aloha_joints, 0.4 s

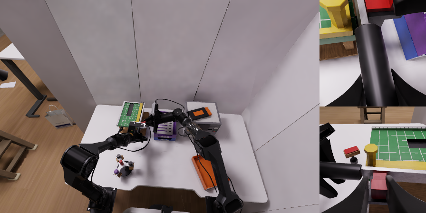R joints 29 143 -114 72 57 -102, 415 131 143, -5 91 -41, 100 5 0, 19. L joints -22 94 -39 -16 2 2, 342 162 103, 56 -24 -80, -19 -97 16, 22. Camera -99 12 972, 62 4 -79, 8 -100 2
[-0.388, 1.635, -0.683, -0.283, 0.028, 0.039, 0.22, 0.509, 2.491, -1.995, 1.260, 0.996, -1.786, 0.19]

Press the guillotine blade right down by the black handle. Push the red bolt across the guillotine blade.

[-0.368, 1.650, -0.680, -0.324, 0.022, 0.072, 0.18, 0.524, 2.516, -2.049, 1.242, 0.997, -1.752, 0.15]
